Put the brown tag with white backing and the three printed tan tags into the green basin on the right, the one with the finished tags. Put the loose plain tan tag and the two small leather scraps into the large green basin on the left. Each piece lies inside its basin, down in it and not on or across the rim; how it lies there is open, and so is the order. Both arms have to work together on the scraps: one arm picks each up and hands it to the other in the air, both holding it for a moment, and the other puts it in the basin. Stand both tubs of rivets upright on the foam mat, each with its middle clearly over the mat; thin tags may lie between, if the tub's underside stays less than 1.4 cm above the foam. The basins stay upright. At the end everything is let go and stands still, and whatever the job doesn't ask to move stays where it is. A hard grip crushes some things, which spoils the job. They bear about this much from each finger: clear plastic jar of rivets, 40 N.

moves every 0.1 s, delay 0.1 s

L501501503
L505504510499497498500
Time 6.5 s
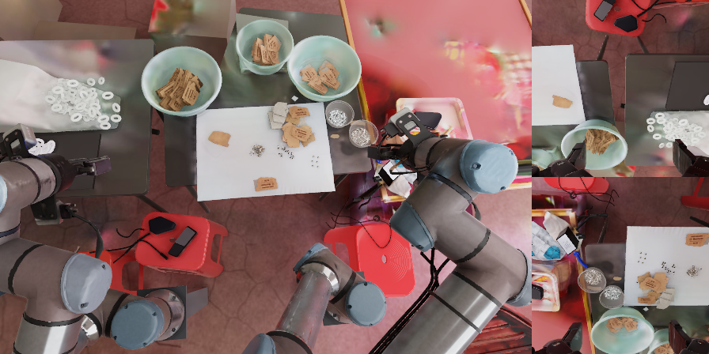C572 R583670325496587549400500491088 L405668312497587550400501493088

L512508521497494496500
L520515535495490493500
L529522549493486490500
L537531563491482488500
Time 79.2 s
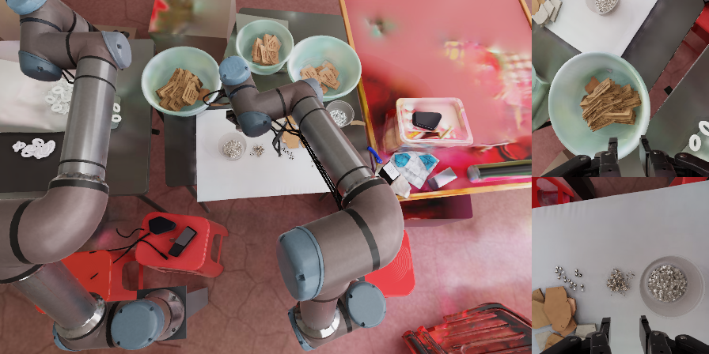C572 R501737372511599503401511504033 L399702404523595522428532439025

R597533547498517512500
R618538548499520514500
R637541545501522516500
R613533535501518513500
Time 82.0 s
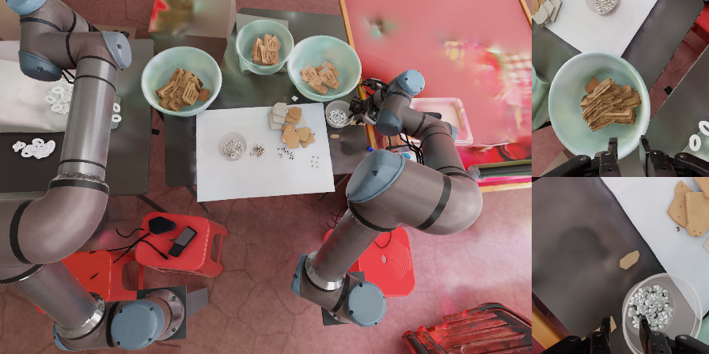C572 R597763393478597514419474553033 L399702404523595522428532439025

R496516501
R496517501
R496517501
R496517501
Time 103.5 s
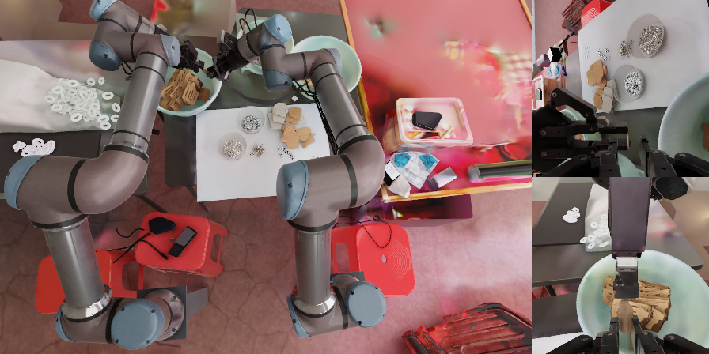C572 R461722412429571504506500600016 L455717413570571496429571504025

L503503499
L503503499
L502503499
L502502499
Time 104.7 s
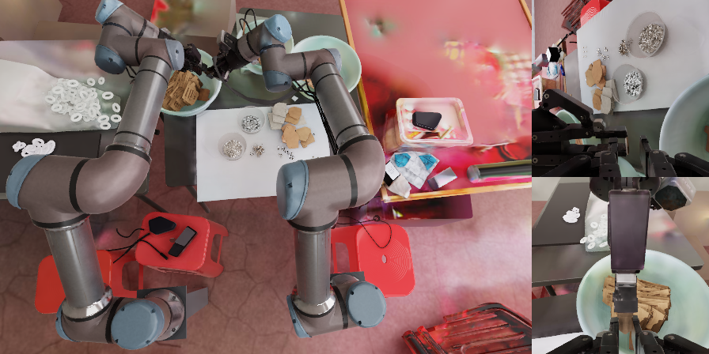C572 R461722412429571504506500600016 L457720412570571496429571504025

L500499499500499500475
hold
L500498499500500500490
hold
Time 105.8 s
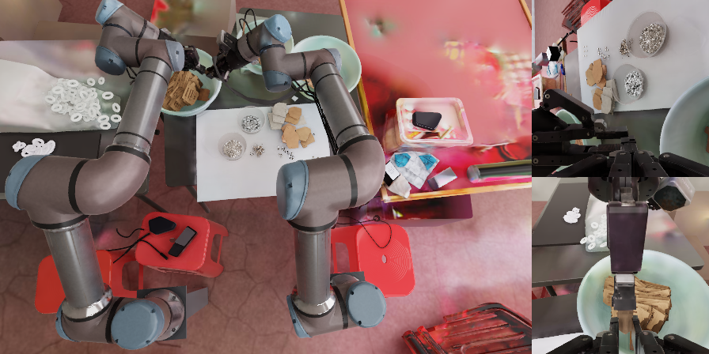C572 R461722412429571504506500600016 L457719412570571496429571504001

R501500501500500500514
R509492501500500500513
R516484500
R528472499
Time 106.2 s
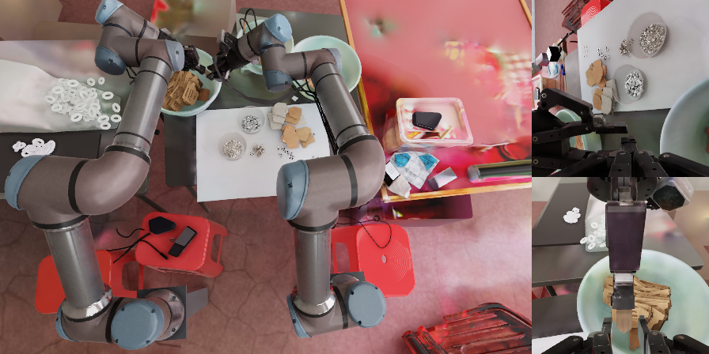C572 R462722412429571504506501600030 L457719412570571496429571504001

R536462498
R535464498
R532468498
R522477498
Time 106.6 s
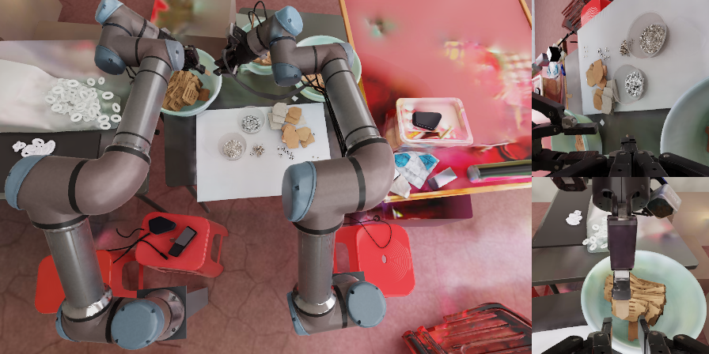C572 R470713412429571504506501600030 L457719412570571496429571504001

R514485499
R508492499
R504495500
R502498500
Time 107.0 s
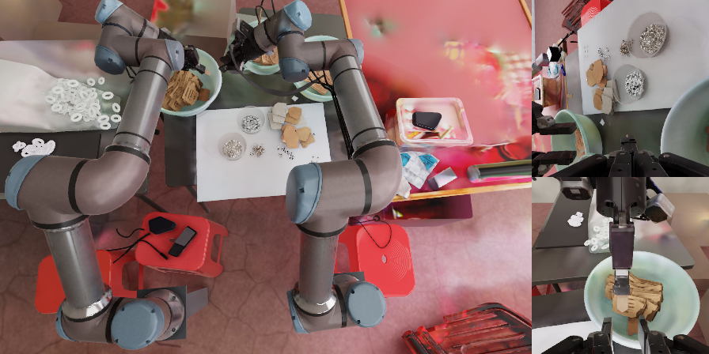C572 R473710412429571504506501600030 L457719412570571496429571504001

hold
L497516504500500503499
L490553512499500510499
L480599521499500520499
L471638528498501528499
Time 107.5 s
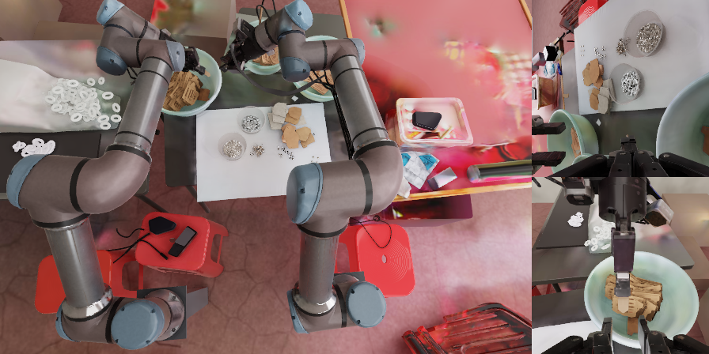C572 R473710412429571504506500600030 L455726414567574496426567503001

L475618523499501525499
L472621522499501526499
L476598517499501521499
L482571512500500515499
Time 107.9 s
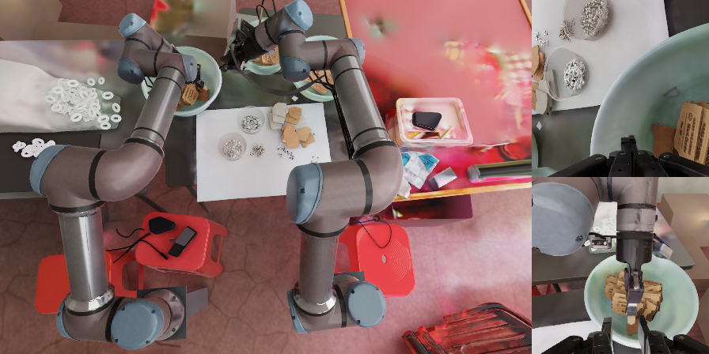C572 R473710412429571504506500600030 L449757419550587494413550503001

L489545507500500510499
L494524504500500506499
L498511502
L499505501
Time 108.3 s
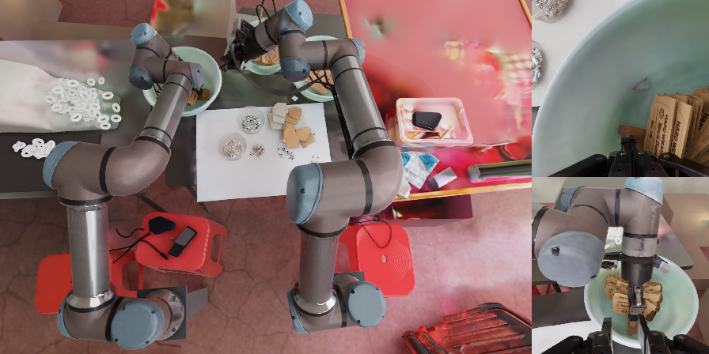C572 R473710412429571504506500600030 L446767421542590494410543503001

L500502501
hold
hold
hold
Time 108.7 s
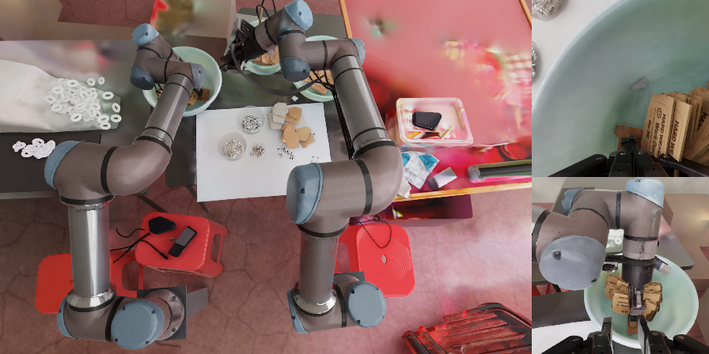C572 R473710412429571504506500600030 L446768421541591494409542503001

hold
L501499499500500499524
L500499499500500499524
L500499499500500499524
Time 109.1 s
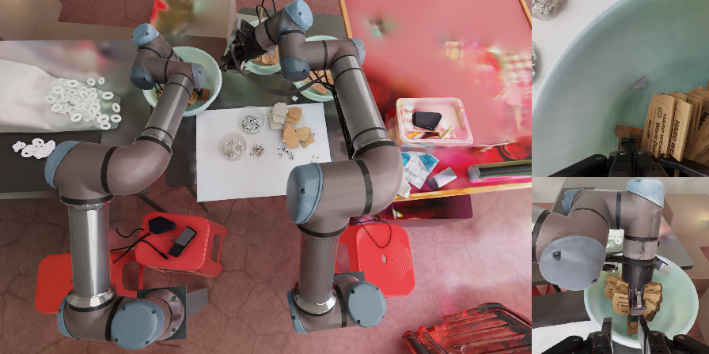C572 R473710412429571504506500600030 L446768421541591494409542503001

L500499500500500500524
L493485501500500500510
L486471502
L480449502
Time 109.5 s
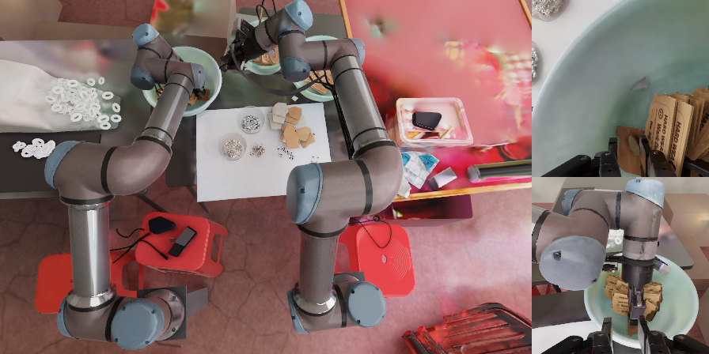C572 R473710412429571504506500600030 L445767421542591493409542503025

L476431502
L486419497501500494500
L497412492501500488500
L511409485502500482500
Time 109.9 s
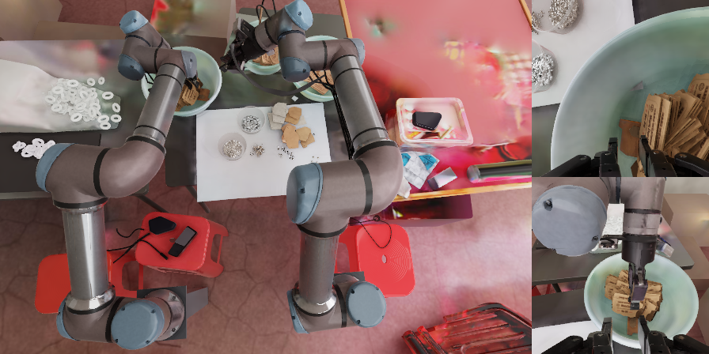C572 R473710412429571504506500600030 L441751421544590493410544503025

L513430487501500484500
L519430484501500482500
L523432482501499481500
L527427480501499480500
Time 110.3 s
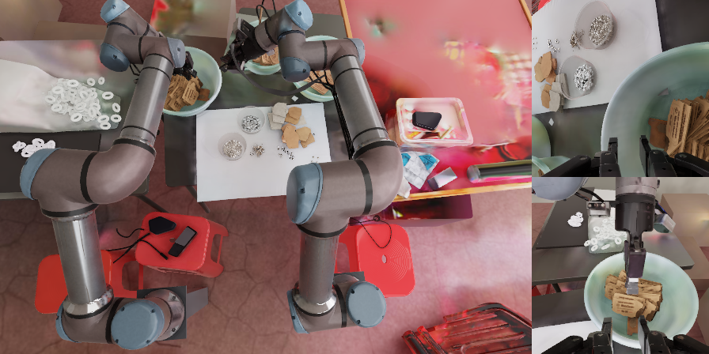C572 R473710412429571504506500600030 L445733418557582494418557504025

L525434482501499482500
L521444484501500485500
L514461489501500489500
L509476493501500493500
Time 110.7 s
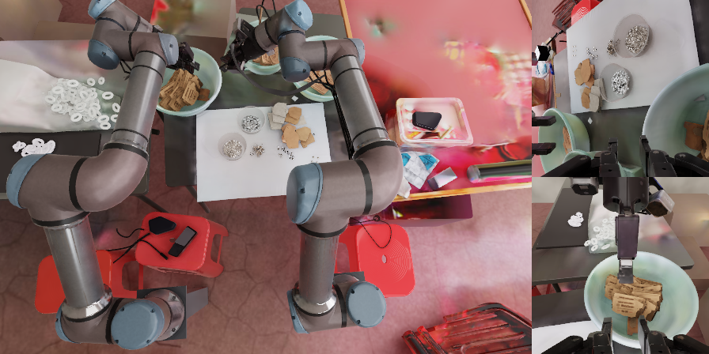C572 R473710412429571504506500600030 L451718414568573496427568504025

L504487496500500496500
L502493498
L501496499
L500498499
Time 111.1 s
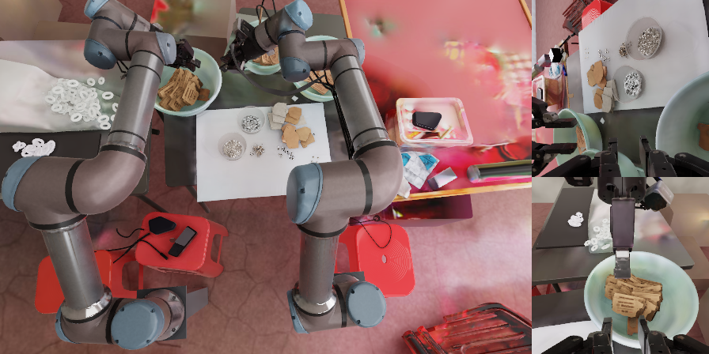C572 R473710412429571504506500600030 L452715413571570496430571504025

hold
hold
hold
hold
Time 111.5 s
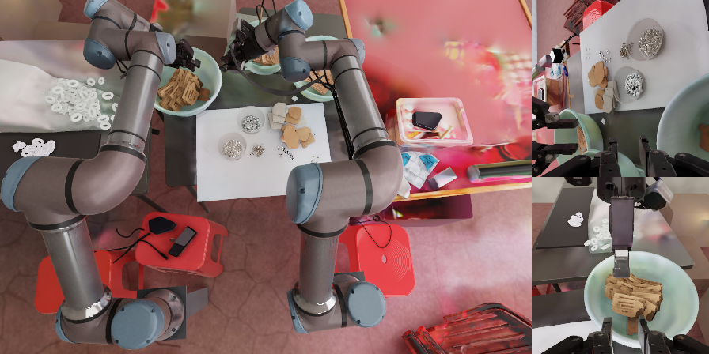C572 R473710412429571504506501600030 L452714412571570496430571504025

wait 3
R510493497500500499500
R520486495500500497500
R538474490500500495500
R553464486500500493500
R564457483500500492500
R571453481500500491500
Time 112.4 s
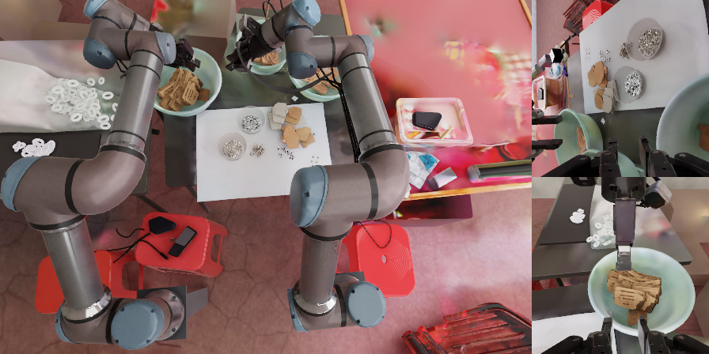C572 R482704409433574503506501600030 L452714412571570496430571504025

R574450480500500490500
R558460485500500492500
R558459484500500492500
R560459484500500492500
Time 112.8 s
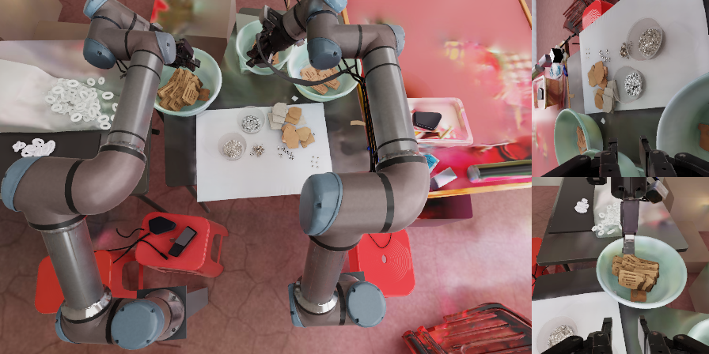C572 R498694405438579503506501600030 L452714412571570496430571504025

R566455483500501492500
R571451481500501491500
R574449480500501490500
R557460484500500492500
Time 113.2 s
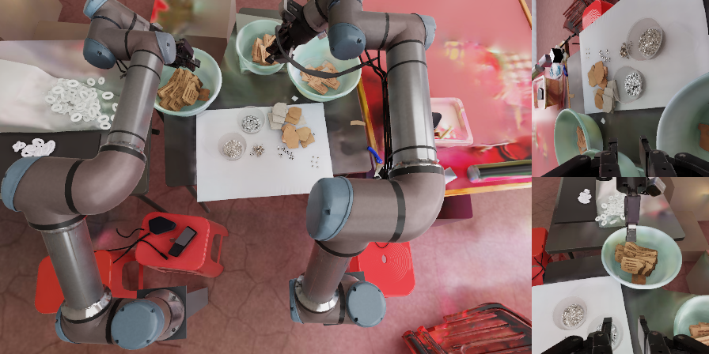C572 R514684401444583503506501600030 L452714412571570496430571504025

R558459484500500492500
R560458484500500492500
R560458484500500492500
R560459484500500492500
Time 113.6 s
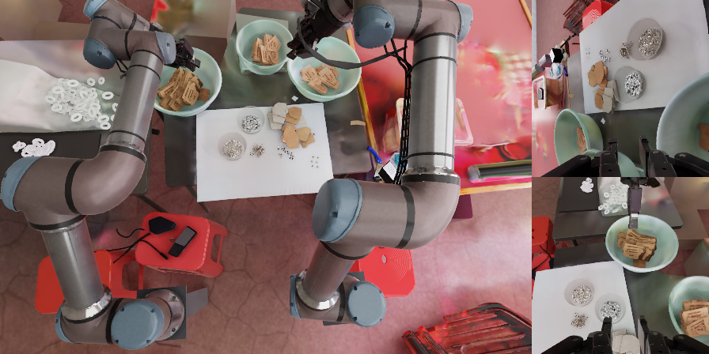C572 R529674398450586503506501600030 L452714412571570496430571504025

R547467487500500494500
R535475490500500496500
R522483493
R512489496
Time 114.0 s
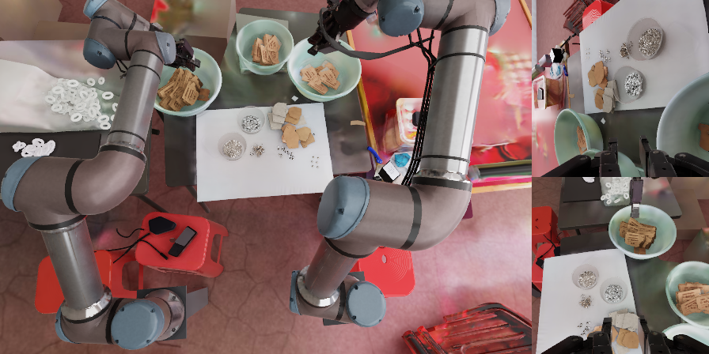C572 R539667395454589502506501600030 L452714412571570496430571504025

R507493497
R503495499
R502497499
R501497499
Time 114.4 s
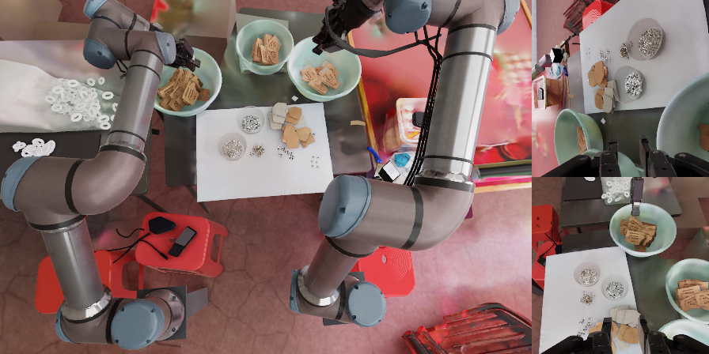C572 R541666394454589502506501600030 L452714412571570496430571504025

R501498500
hold
hold
R503504502
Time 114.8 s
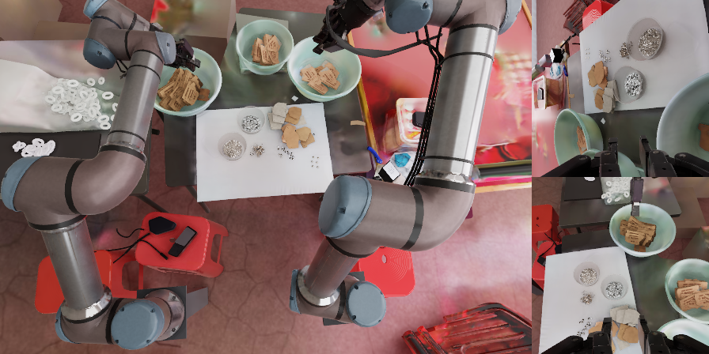C572 R541665394454589503506500600030 L452714412571570496430571504025

R512519509500500497500
R525541518500500495500
R542569528500500491500
R559598536500501488500
R550584529500501490500
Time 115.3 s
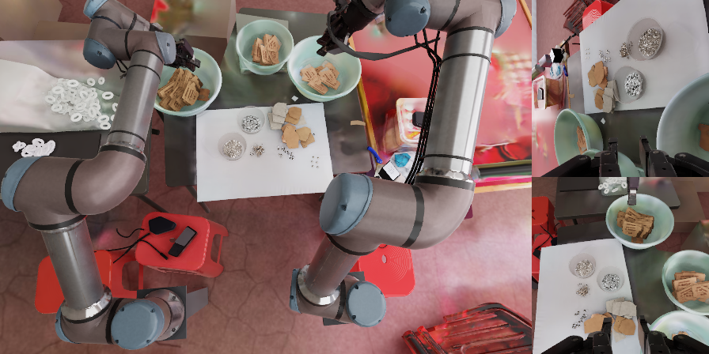C572 R548676399459591503506499600030 L452714412571570496430571504025

R561601529500501488500
R571617526500500487500
R558597520500500489500
R569615516499500487500
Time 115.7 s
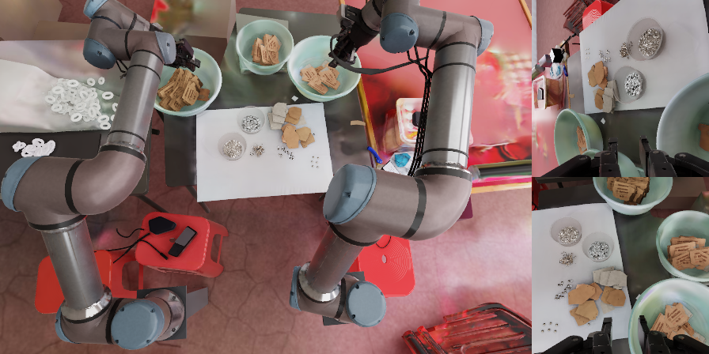C572 R563700406469595504507498600030 L452714412571570496430571504025

R576627508499500485500
R561604504499500488500
R568615496498501486500
R569619487498501486500
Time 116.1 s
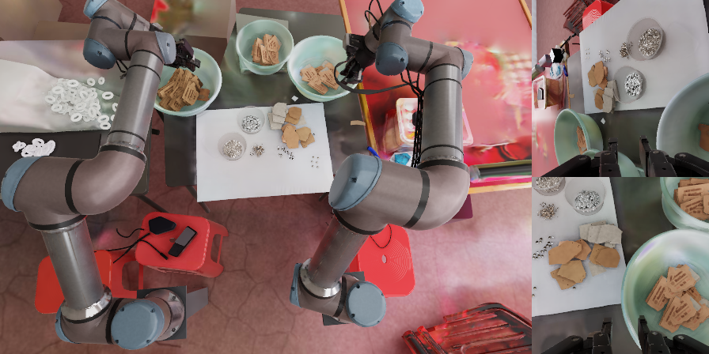C572 R579726409479598504507498600030 L452714412571570496430571504025

R555595487498501488500
R557599479497501488500
R554595474497500488500
R552593469497500488500
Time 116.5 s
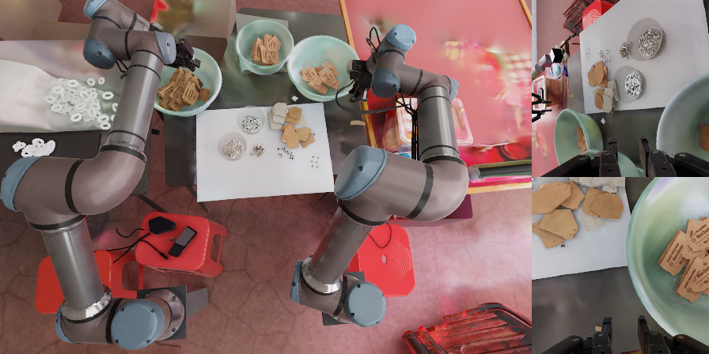C572 R594750405490599502507498600030 L452714412571570496430571504025

R546583469497500489500
R535564473498500492500
R522543481498500494500
R512526488499500497500
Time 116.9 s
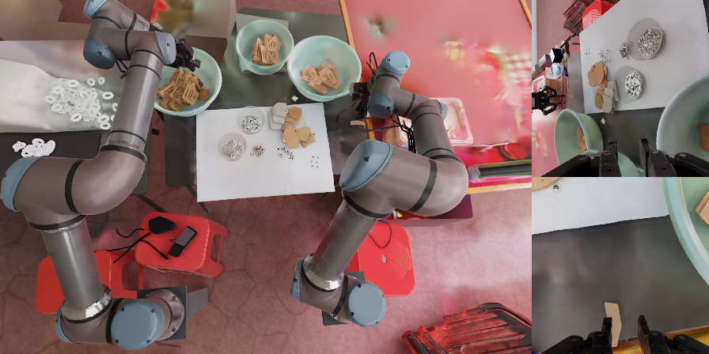C572 R605768399498600501507499600030 L452714412571570496430571504025

R506515493
R502509496
R501506497
R500505498
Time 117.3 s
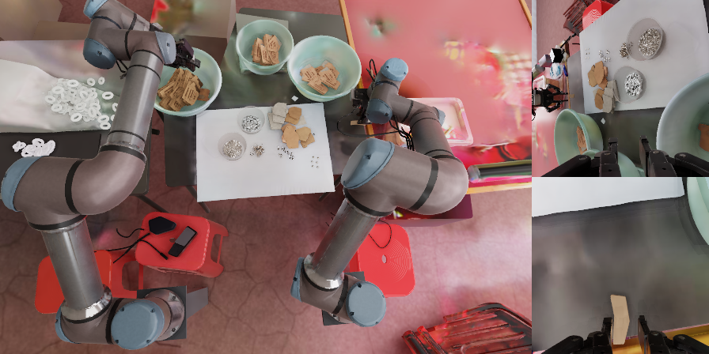C572 R606770398500600500507500600030 L452714412571570496430571504025

R500504498
R499503499
hold
hold
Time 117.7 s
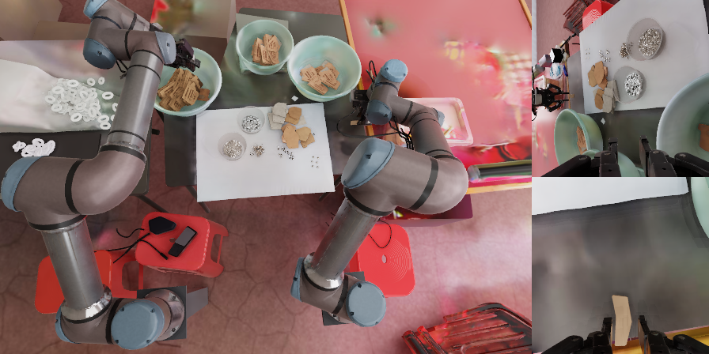C572 R606772397500600500507500600030 L452714412571570496430571504025

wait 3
R500500500
R500501500
R500502500
R500503500
R500504500500501500500
R500504500
R500505499
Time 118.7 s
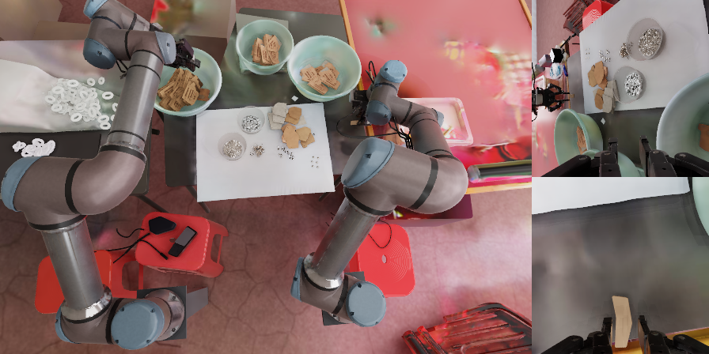C572 R606772397500600500507500600030 L452714412571570496430571504025

R500505499
R500505499
R501505499
R501504499
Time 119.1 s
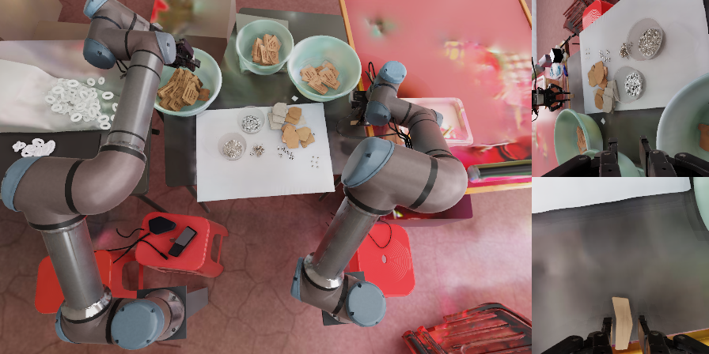C572 R606773397500600500508500600030 L452714412571570496430571504025

R501504499
R501504499
R501505499500501500500
R501505499
